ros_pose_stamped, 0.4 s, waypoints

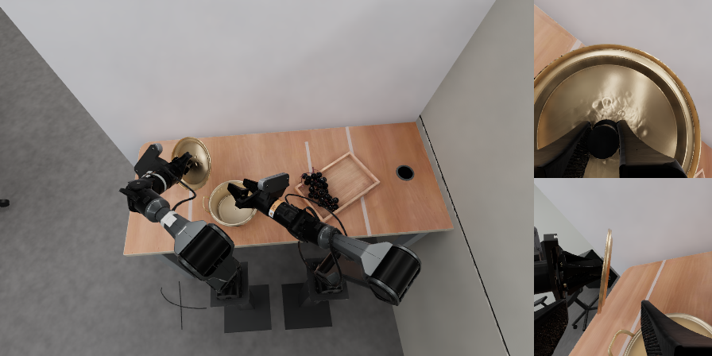R 223 98 214, 64 74 -19, 50 -60 -63, 59. L 315 267 190, 74 -27 -62, 30 -68 66, 22. Camera -161 18 995, 46 0 -89, -4 -100 -2
right_pose: {position: {x: 0.2227, y: 0.0981, z: 0.2142}, orientation: {x: -0.770, y: -0.060, z: -0.454, w: 0.444}}
right_gripper: {position: 0.0592}
left_pose: {position: {x: 0.3151, y: 0.2673, z: 0.1905}, orientation: {x: 0.853, y: 0.288, z: 0.339, w: 0.274}}
left_gripper: {position: 0.0221}

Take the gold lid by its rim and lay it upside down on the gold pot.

right_pose: {position: {x: 0.2233, y: 0.0978, z: 0.2146}, orientation: {x: -0.771, y: -0.058, z: -0.451, w: 0.445}}
right_gripper: {position: 0.0596}
left_pose: {position: {x: 0.3015, y: 0.2311, z: 0.2030}, orientation: {x: 0.834, y: 0.282, z: 0.357, w: 0.313}}
left_gripper: {position: 0.0000}
